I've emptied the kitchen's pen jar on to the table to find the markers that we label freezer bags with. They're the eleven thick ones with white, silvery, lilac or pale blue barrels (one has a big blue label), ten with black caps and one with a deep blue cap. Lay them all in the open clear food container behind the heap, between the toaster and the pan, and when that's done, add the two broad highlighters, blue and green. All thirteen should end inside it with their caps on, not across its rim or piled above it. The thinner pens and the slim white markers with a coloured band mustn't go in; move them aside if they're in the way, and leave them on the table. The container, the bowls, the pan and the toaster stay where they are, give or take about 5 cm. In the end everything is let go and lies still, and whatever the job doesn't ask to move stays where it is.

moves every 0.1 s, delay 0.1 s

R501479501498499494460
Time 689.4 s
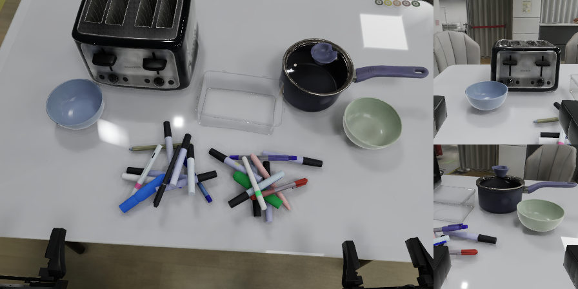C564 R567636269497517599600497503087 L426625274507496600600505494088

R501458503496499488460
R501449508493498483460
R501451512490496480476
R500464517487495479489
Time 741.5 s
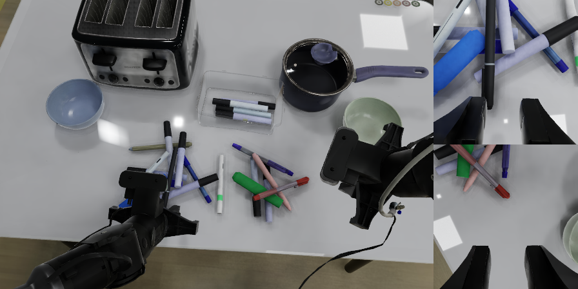C564 R555627294493596527542478588025 L474659289513587548598496481024

R505515506497500497500 L491487503503498503500
R504515506497500497500 L491487503503498503500
R504514506497500497500 L491489503503498503500
R503511504497501498500 L493491501502499502500
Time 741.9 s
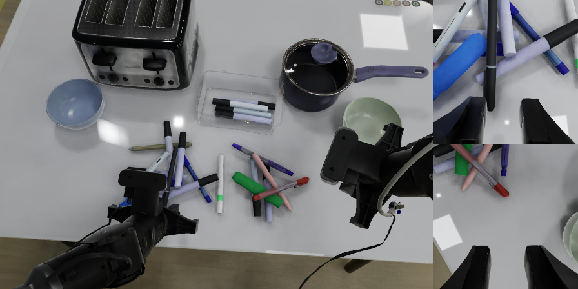C564 R556628294494596526542478588025 L474658289512586549598497481024

R502507502 L495494500
R501503501 L497497500
hold
hold
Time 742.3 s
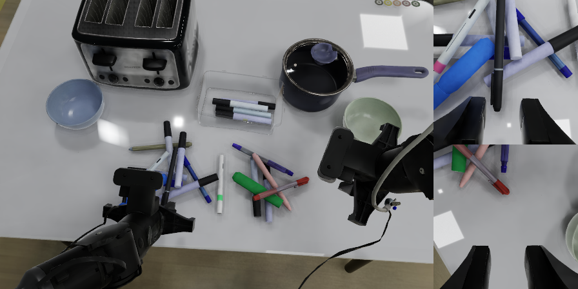C564 R557631295495597524542480589025 L472656290511586550598498482024

hold
hold
L498512499
L495524497
L497533502499500501500
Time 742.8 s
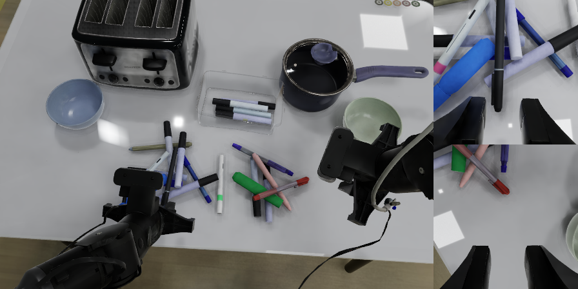C564 R557631295495597524542480589025 L472657290511585551598499481024

L499538507
L501534511
L501530511
L500523508
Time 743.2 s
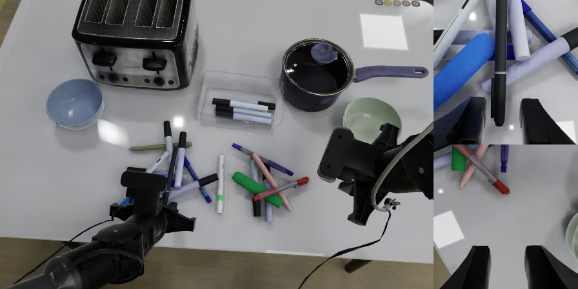C564 R557631295495597524542480589025 L472666293510585551598500480024

L498517504
L498511501
L497509500
L496507499499498501476
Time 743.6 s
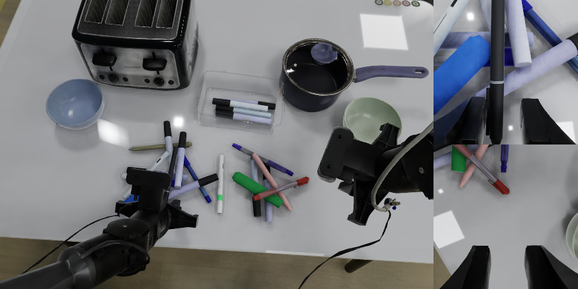C564 R557631295495597524542480589025 L473670295512585551598499480024

L496506499499498500476
L496506498499498501491
L496506498499499501493
L496505498499499501493
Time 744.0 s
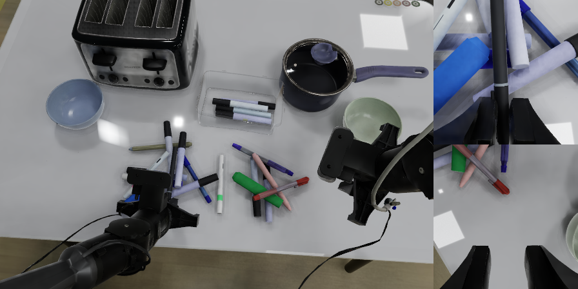C564 R557631295495597524542480589025 L474670295512585551598498480008

L496505497498499501493
L495492490
L494479484
L494461485
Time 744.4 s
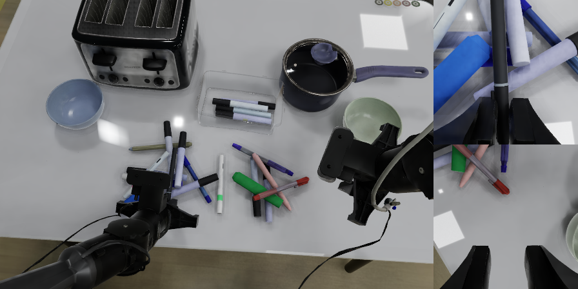C564 R557631295495597524542480589025 L473670294511586550598499480008

L498445490
L502457495
L505474498
L506488499501502498493
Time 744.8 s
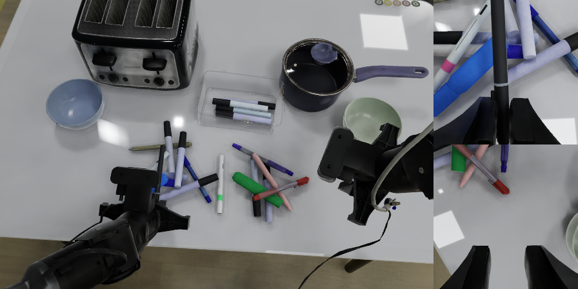C564 R557631295495597524542480589025 L469658291507587549599501484008

L508491501502502498493
L508490502502503497493
L508490502502502497493
L507492502502502498493
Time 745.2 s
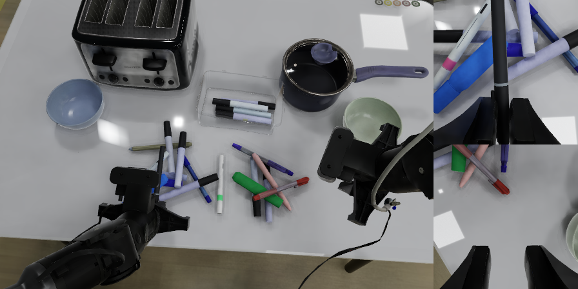C564 R557631295495597524542480589025 L470657290508587549599501483008

L505495502
L503498501
L501499501
hold
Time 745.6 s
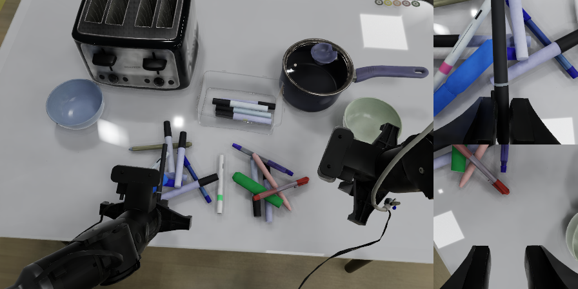C564 R557631295495597524542480589025 L471656290509586549598500482008

hold
L489500509498500500493
L477501518496500500493
L470502523494500501493
L468502524492501501493
L468503525491501501493
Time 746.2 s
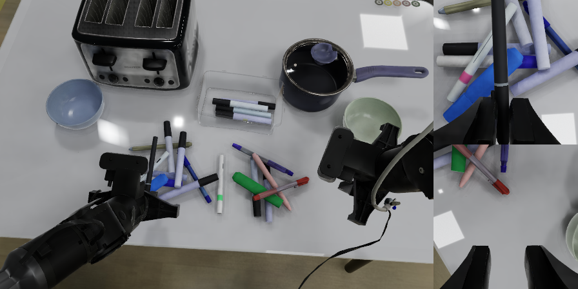C564 R557631295495597524542480589025 L464655296508589546598500482008

L469506524490501501493
L468507523489500501493
L467506523489500501493
L468505522489500501493
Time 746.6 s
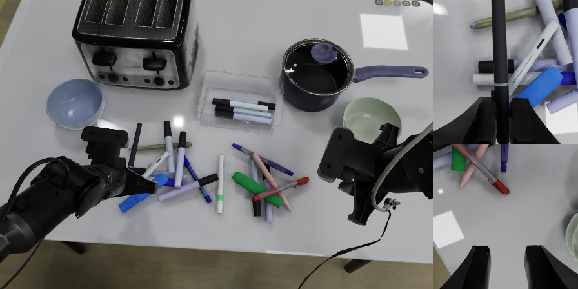C564 R557631295495597524542480589025 L454656305507593536598501480008

L469509522490499500493
L471514521490499500493
L473516519491499499493
L483512511494499499493
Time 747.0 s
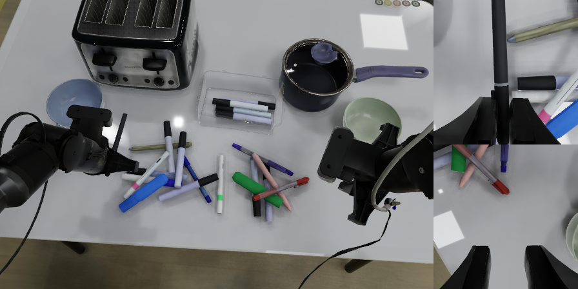C564 R557631295495597524542480589025 L443658313504596527598501480008

L492514505496498498493
L497517502497498498493
L499519502498498497493
L499517502499498497493
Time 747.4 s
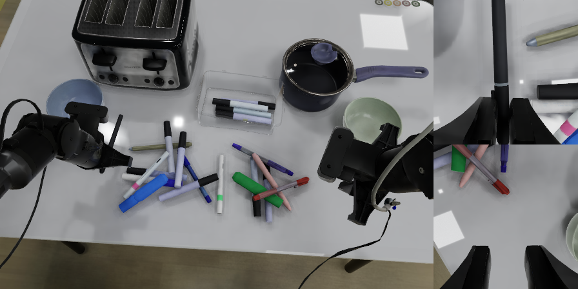C564 R557631295495597524542480589025 L440663315503598522598501479008

L499515501500497497493
L500513499499497498493
L500513499499497498493
L500512499499497498493
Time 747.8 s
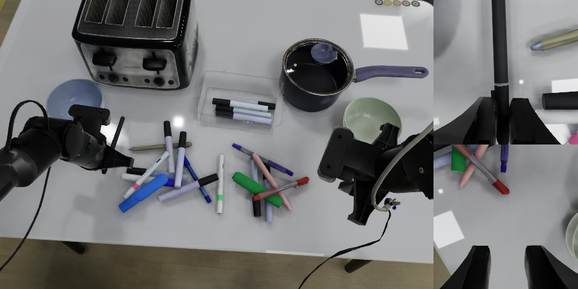C564 R557631295495597524542480589025 L439667316504598522598501478008

L499512499499497498493
L499511499499497498493
L499507498499497498516
L500505498500497498516
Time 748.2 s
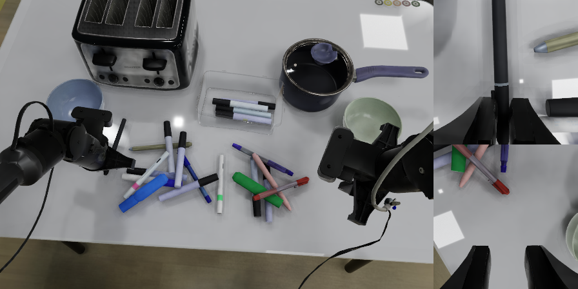C564 R557631295495597524542480589025 L439669317504598521598501479010

L500503497500497498511
L500503497500497498500
L500503497499497498500
L500502497499497498500
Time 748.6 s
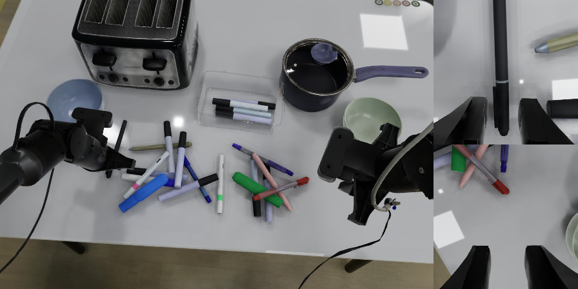C564 R557631295495597524542480589025 L439670317504598521598501479022

L500502498499498498500
hold
hold
hold
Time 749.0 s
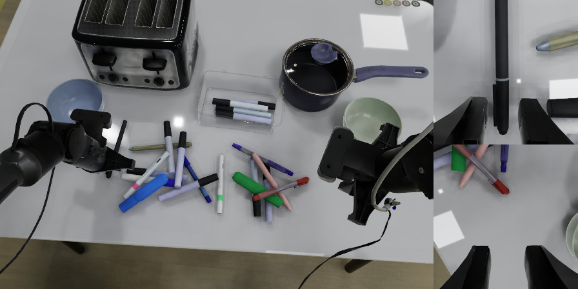C564 R557631295495597524542480589025 L439670316505598521598499481022

hold
hold
R485504502499496500505 L499492497
R471508504498492500505 L498485494501500500500
R460512505498489499500 L498479491
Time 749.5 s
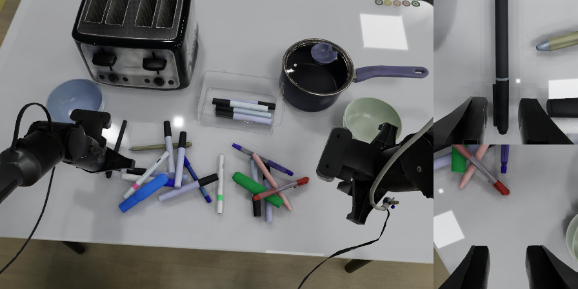C564 R555631295495597523540481589027 L439670316505598521598499481022

R469509504499491500500 L498481492
R468508505499490500500 L498480491
R464507507499488501500 L497478490500499500500
R457508507499485501500 L497475488
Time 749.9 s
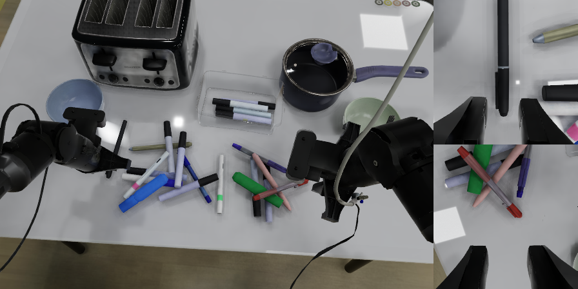C564 R545635297494598518530484594029 L438664314505597522598499481022

R455509507498483501500 L496474487501499500500
R453509506498481502500 L495473485502499500500
R457507505499483503500 L495476486
R457506503498482503500 L495477486501498500500
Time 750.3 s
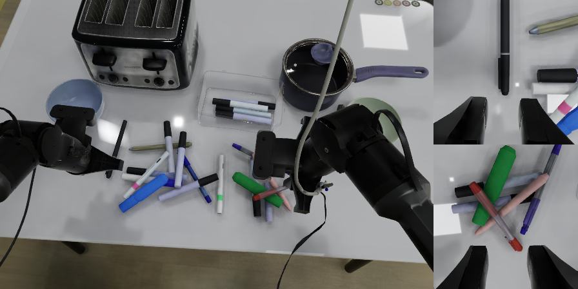C564 R532640300492599513514488598029 L437656311506597524598499482022

R455505503498482504500 L494476485501498500500
R458504502498483504500 L495479486
R458504499498483504500 L495479486501499501500
R457503498498482504500 L495479486501498501500
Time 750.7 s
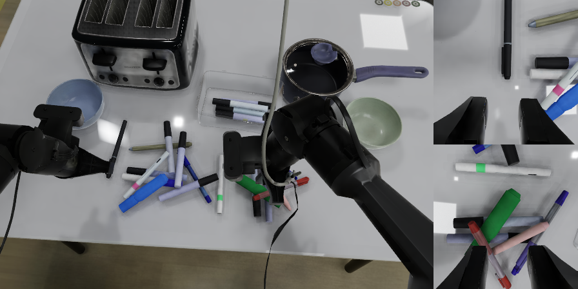C564 R519644304487599509496490599029 L436648307506596527598499483022

R456502498498482504500 L494479486
R457503498498484505500 L493479486501498501500
R461503497499486505500 L493481488
R465501496499488505500 L494483490501499501500
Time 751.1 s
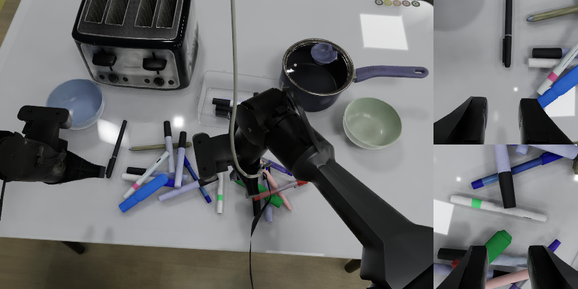C564 R506648307484599505480492598029 L435641303506596528599498484022

R470498495500490505500 L494486492
R478494494500493505500 L495489495
R484493493500495504500 L496489496501499501500
R487493493500496504500 L497488497
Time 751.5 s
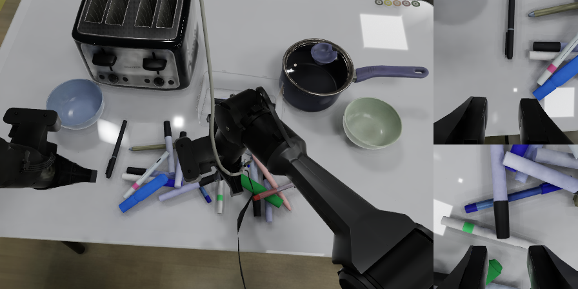C564 R499652308482598502471493596029 L433638300506595529599498485022

R489493493500496503500 L496487497
R490492493500497503500 L496488497
R490491493500497504500 L496490497
R490491493500497504500 L497490497501499501500
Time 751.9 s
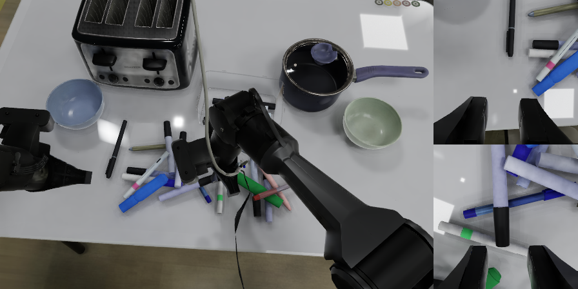C564 R497655308483598501470494595029 L433634298506595530599498486022

R489491494500497504500 L497490498
R489490494501497504500 L497492499
R491488494501498504500 L497495500
R492486494501498504500 L497497501
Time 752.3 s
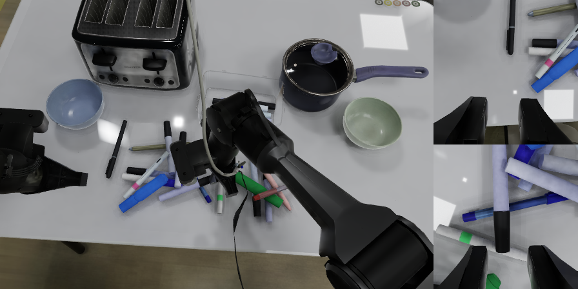C564 R497657308483599499469495595029 L432632297506595531599498486022

R492485494501498504500 L498498502
R492485494501498504500 L498498503
R493485494501498504500 L498498503
R494486494501499504500 L498498503
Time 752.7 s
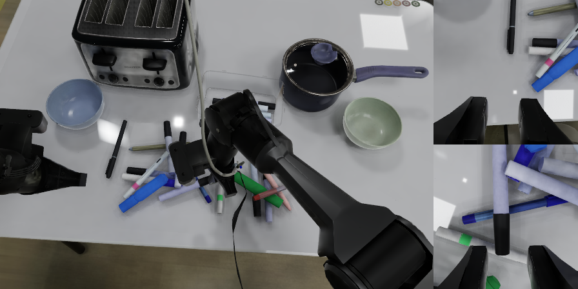C564 R496657308482598499468495595029 L432631297506595531599498486022

R496488496501499503500 L498499502
R499492498 L499501501
R500497498 L499502501
L499502501
